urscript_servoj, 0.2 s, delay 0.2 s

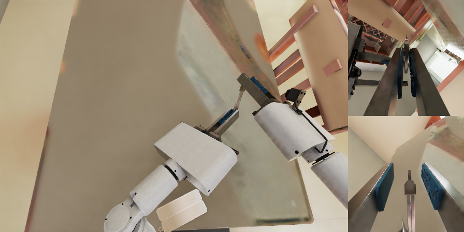R joints -68 81 76 -103 23 45 31, 654 -170 232, 90 37 -23, 18 -79 -58, 34. L joints -112 -111 142 -58 46 6 93, 593 -137 182, 65 -76 -11, 58 58 -57, 6. Camera 444 18 580, 36 -4 -93, -4 -100 3
servoj([-1.1852, 1.4153, 1.3336, -1.7891, 0.3929, 0.7836, 0.5380]) # right
rq_move(163) # right
servoj([-1.9625, -1.9359, 2.4799, -1.0121, 0.8037, 0.1113, 1.6214]) # left
rq_move(238) # left

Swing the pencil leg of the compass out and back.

servoj([-1.0862, 1.3492, 1.3258, -1.7663, 0.5411, 0.9424, 0.5151]) # right
rq_move(243) # left
